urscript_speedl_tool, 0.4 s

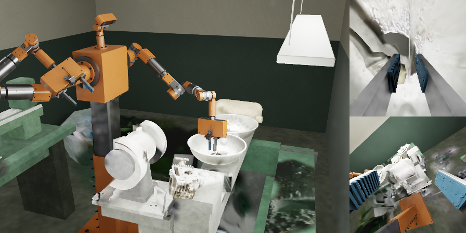R -383 431 1430, 72 64 -26, -61 40 -68, 88. L 204 830 1774, 1 98 -18, -80 12 59, 23. Camera 880, 0 34 94, 100 0 0

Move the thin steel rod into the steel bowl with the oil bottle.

speedl(in_tool([0.000, 0.000, 0.000, 0.00, 0.00, 0.00]), a=5) # right
rq_move(0) # right
speedl(in_tool([-0.001, 0.001, 0.045, -0.01, 0.01, 0.00]), a=5) # left
rq_move(195) # left
